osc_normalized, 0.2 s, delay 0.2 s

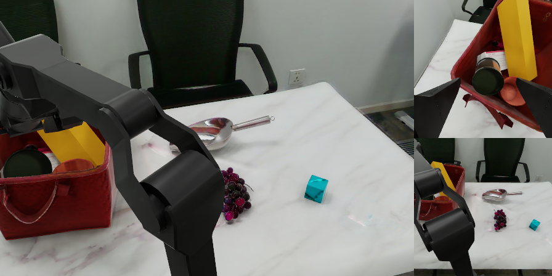R 443 95 241, 63 9 -77, 1 -99 -10, 84. Camera -173 142 642, 65 -46 -61, -58 -81 0

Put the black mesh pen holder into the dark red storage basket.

done
